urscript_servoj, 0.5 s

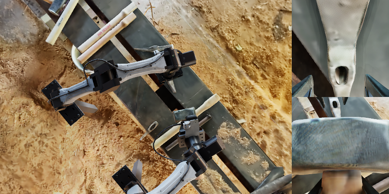R joints -4 91 65 -43 -39 -59, 350 -169 144, 32 61 -73, 89 -46 0, 33. L joints -24 145 131 -77 10 -95, 434 29 37, -8 -15 -99, 95 -32 -3, 57. Camera 234 -55 1362, 5 6 -100, 77 -64 0
servoj([-0.0759, 1.5941, 1.1268, -0.7475, -0.6800, -1.0330]) # right
rq_move(170) # right
servoj([-0.4148, 2.5355, 2.2870, -1.3352, 0.1744, -1.6628]) # left
rq_move(106) # left

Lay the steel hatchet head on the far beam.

rq_move(255) # right
servoj([-0.4175, 2.2209, 2.0276, -1.2955, 0.1500, -1.6322]) # left
rq_move(103) # left
